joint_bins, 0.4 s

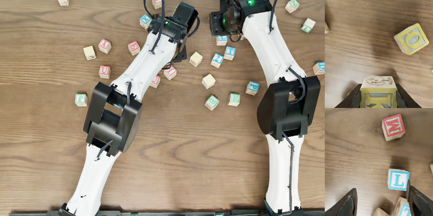R joints 10 139 130 -54 -1 3, 572 -141 101, 42 9 -90, 15 -99 -2, 48. L joints -28 137 122 -59 -10 -35, 485 26 73, 31 3 -95, 15 -99 1, 30. Camera 35 63 900, 32 -3 -95, -1 -100 3

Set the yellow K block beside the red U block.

127 141 134 128 129 133 123 109 106 93 129 115 74 36
